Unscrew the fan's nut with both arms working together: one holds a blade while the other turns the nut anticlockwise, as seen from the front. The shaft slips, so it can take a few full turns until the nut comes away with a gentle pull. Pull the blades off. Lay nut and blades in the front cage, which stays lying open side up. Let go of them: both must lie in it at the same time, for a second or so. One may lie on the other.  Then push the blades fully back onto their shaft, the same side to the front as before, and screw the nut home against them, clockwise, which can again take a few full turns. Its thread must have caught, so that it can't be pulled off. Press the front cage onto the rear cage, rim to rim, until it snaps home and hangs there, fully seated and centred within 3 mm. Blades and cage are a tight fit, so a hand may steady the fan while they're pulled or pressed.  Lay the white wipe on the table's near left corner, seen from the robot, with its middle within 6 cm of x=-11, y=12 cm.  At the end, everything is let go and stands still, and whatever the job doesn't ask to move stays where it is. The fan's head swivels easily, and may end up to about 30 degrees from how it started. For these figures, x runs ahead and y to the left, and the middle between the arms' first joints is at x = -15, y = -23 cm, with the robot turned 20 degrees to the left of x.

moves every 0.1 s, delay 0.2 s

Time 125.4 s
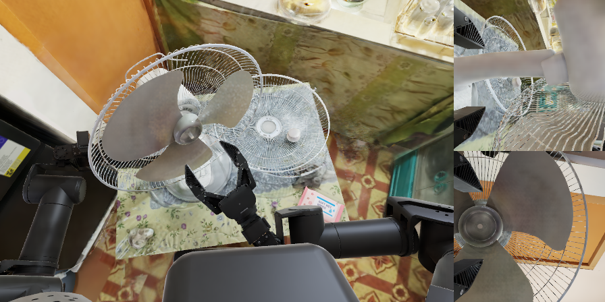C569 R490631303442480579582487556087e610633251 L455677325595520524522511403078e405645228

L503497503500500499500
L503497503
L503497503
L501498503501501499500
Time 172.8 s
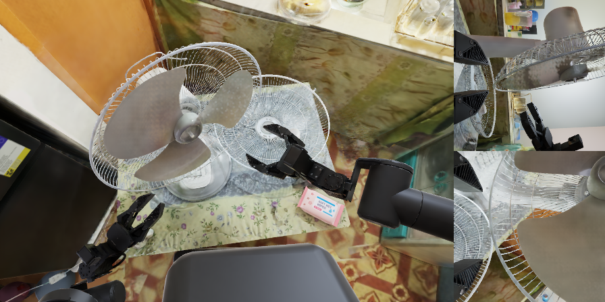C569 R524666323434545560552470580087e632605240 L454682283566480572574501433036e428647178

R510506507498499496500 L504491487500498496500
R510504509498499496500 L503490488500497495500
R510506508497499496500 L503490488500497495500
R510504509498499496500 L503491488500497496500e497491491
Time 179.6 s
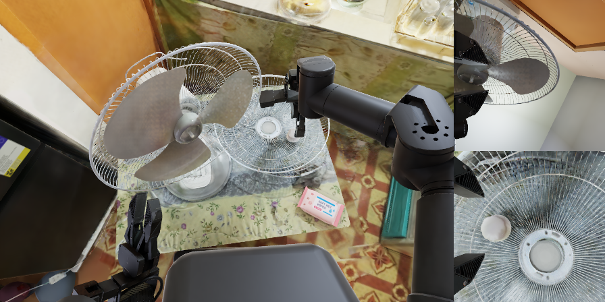C569 R566703350515598489498511599075e585601285 L462633276520451585577455456036e426629160

hold
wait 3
R500503500 L498499504
R501507499 L496498508499500501500
R502512498 L494495511498500502500
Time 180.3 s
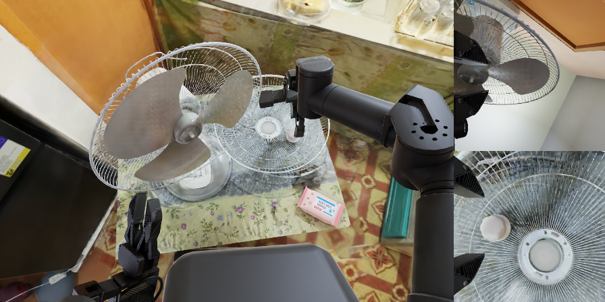C569 R566703350515598490498511599075e585601285 L462633276520451585577455456036e425629161

R502515496 L494494512498501503500
R501515496 L494494512498501503500
R501514496 L494495511499500503500
R502514497 L496494511499500502500
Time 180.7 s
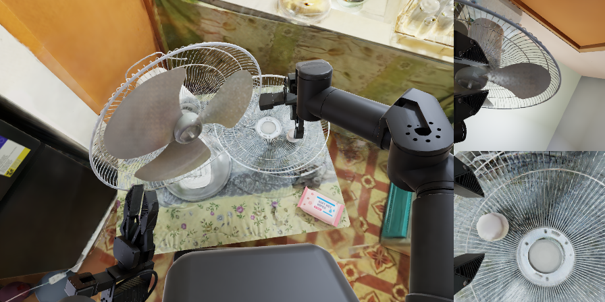C569 R566708350515598490498510599075e584604285 L460631281522455586579456457036e422628162

R502515497 L498494512
R502515496 L499492513499500502500
R502514496 L498493513
R501509497 L499494506
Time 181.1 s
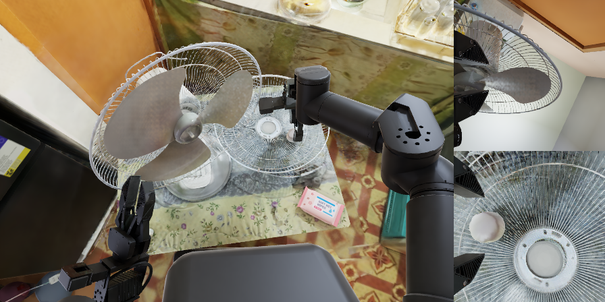C569 R567713349515598490498510599075e582606285 L458630286523458588580457458036e419628163

R501507498 L500496506
R501506499 L501496508
R501507498 L502494509
R501507498 L502494508
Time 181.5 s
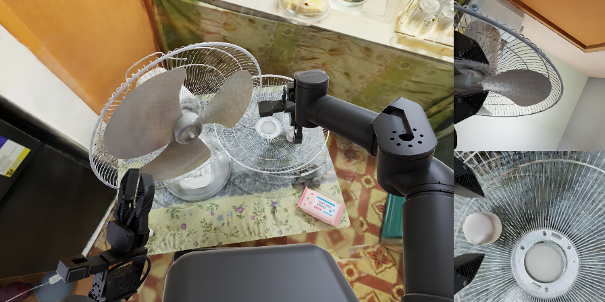C569 R567716349515598490498511599075e582608284 L458628289523458588580457458036e418629164

R500506498 L502494507
R501505498 L502495506
R500504498 L502495506
R500504499 L501496505
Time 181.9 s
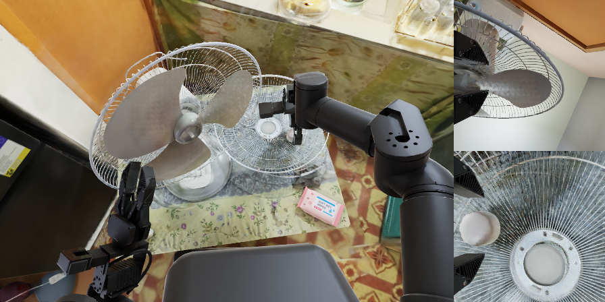C569 R568717348515598490498511599075e581609284 L459627292523458588580457458036e418631166

R500503499 L501496505
R500503499 L501496505
R501503499 L501496504
R501503499 L501496504
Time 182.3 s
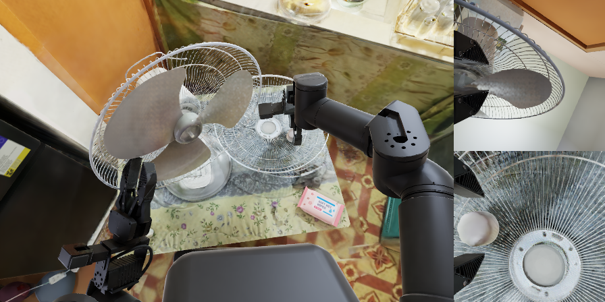C569 R568718348515598490498511599075e581610284 L460626295523458588580457458036e418632167

R500502499 L501496504
R500502499 L501496504
R500502498 L501497504
R500502498 L502496504
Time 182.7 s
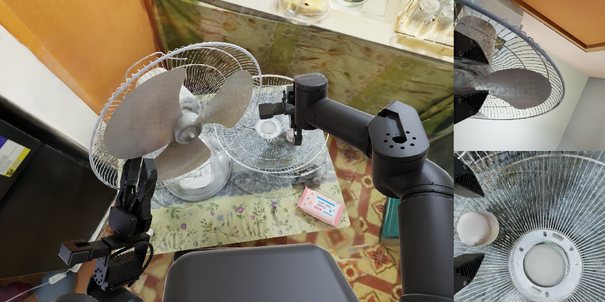C569 R568718348515598490498511599075e580610284 L460625296523458588580457458036e418633168

R501502499 L502496504
L501496504
L501497503
R499500500500500501460 L500498502500501500464
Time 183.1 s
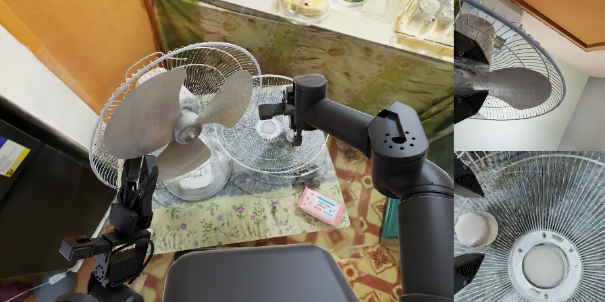C569 R568719348516598490498511599075e580610284 L461624298523458588580458458036e418634169

R499500500500500501460 L500498501500501500464
R500500500500500501468 L500498500500500500474e504500497
R502500500500500500486 L498501501500499500489e506500496
R502500500500500500487 L498501501500499500490
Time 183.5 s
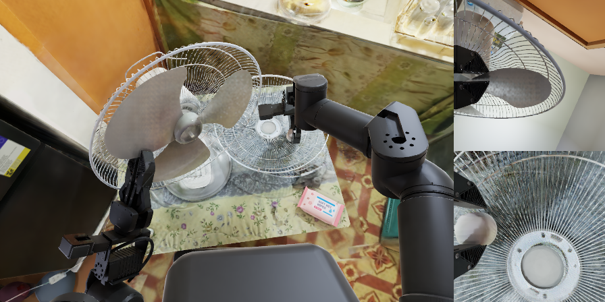C569 R567719348515598490498511599047e580610284 L461623298525457587580458457011e417634169

R501500500500500500487 L498501501499499500490
L498501501
L498501501
L498501501
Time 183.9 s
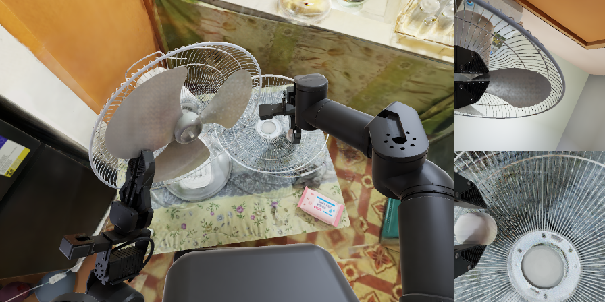C569 R568719348515598490498511599047e581610284 L461623298524457587580458457011e418634169

L498501500
L498501500
L498501501
L498501501
L498501501
R499496500 L499501500
R499492501 L499500499
R498486502
R497484502501501501490
R496483501
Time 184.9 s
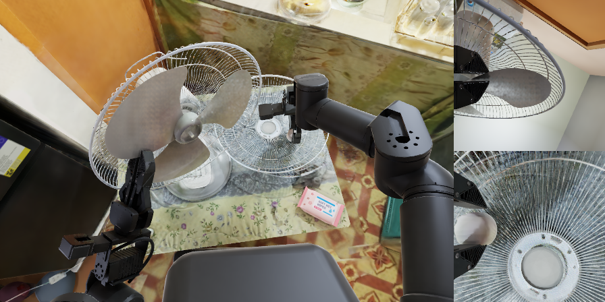C569 R567717348515598489497511599047e582609284 L461623298524458587580458457011e418634168

R497486502
R494487501503500502490
R493486498504501504490
R493485497504501504490
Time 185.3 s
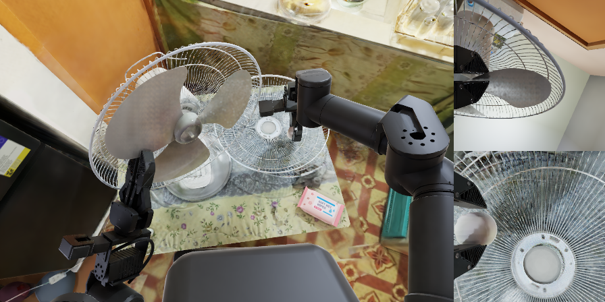C569 R566712348513599491498509600047e586605284 L461623298524458587580458457011e418634168

R493484499504501504490
R493487498503500503490
R493488498504500503490
R490488496506501505490
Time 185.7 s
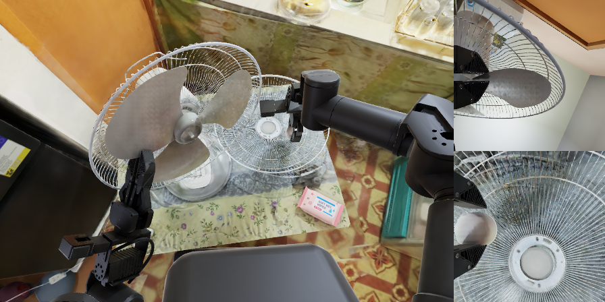C569 R564707346508600496498504600047e594602282 L461623298524458587580458457011e418634168

R490487494506501506490
R491488494505501505490
R491488494505501505490
R494492497503500503490
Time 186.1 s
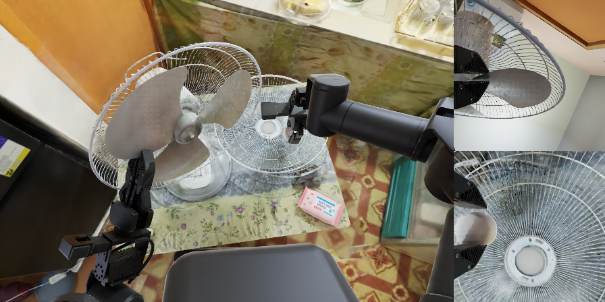C569 R560703343501600503499497600047e601600279 L461623298524458587580458457011e418634168

R494493496503500503490
R491491495505501504490
R490490493505501505490
R490491493505501506490
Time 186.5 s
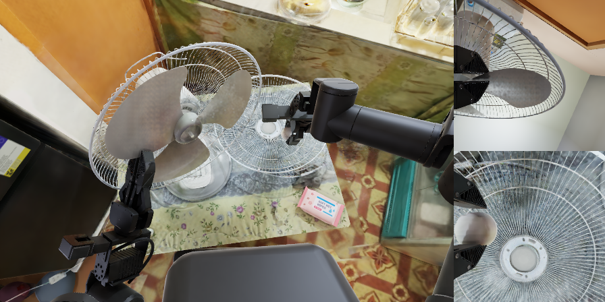C569 R557700341496599510500490600047e606599276 L461623298524458587580458457011e418634168

R490491493505501506490
R494493494503501503490
R492493494503500503490
R490491495505500504490
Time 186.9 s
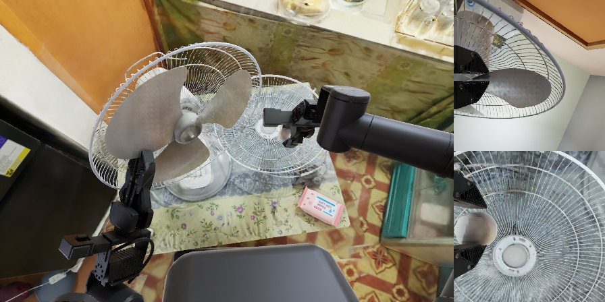C569 R554697339489598516502484599047e611599271 L461623298524458587580458457011e418634168

R490491493505501505490
R490491493505501505490
R490491493504501505490
R491492493504501504490
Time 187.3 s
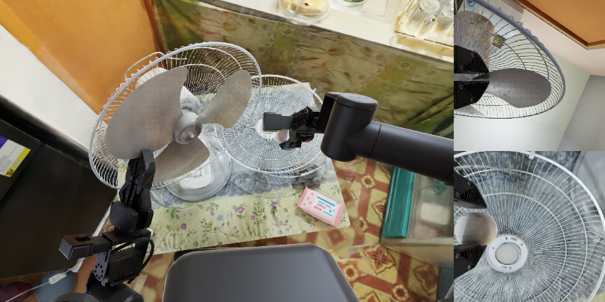C569 R550693336483596523504477597047e615600268 L461623298524458587580458457011e418634168

R492491494504500504490
R491491493504500504490
R490490495504501504490
R489491493504500504490
